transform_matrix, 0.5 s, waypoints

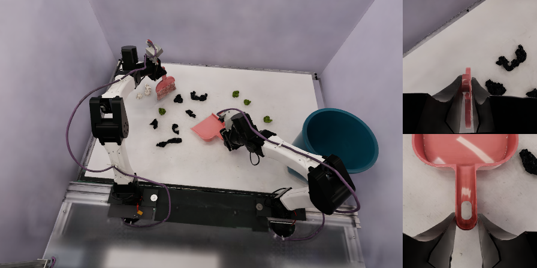R 259 -75 79, 46 44 -77, 67 -74 -2, 26. L 558 246 174, 69 -63 -36, -67 -74 1, 8. Camera -161 19 947, 46 3 -89, 8 -100 1
right matrix: 0.580 0.674 0.457 0.259 0.511 -0.738 0.440 -0.075 0.634 -0.022 -0.773 0.079; gripper: 0.026
left matrix: 0.274 -0.668 0.692 0.558 -0.235 -0.744 -0.626 0.246 0.933 0.008 -0.361 0.174; gripper: 0.008

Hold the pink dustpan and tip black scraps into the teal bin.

right matrix: 0.529 0.710 0.465 0.275 0.522 -0.705 0.480 -0.057 0.668 -0.011 -0.744 0.072; gripper: 0.000
left matrix: 0.235 -0.675 0.699 0.555 -0.229 -0.737 -0.635 0.239 0.945 -0.011 -0.328 0.184; gripper: 0.002
